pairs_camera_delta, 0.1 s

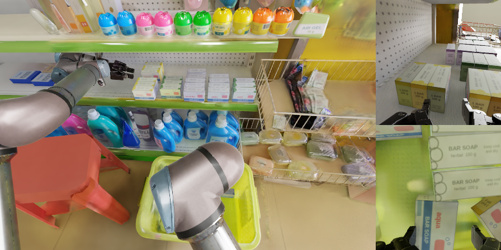R -44 507 938, 9 77 63, 97 7 -23, 80. L -288 -264 884, 92 15 35, 13 75 -65, 48. Camera 1093, -5 -65 -76

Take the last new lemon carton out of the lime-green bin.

R: position x=+40 y=-14 z=-35 rotation rx=-3.2 ry=-9.7 rz=-9.3 grip=+1 | L: position x=+0 y=+0 z=+0 grip=-1
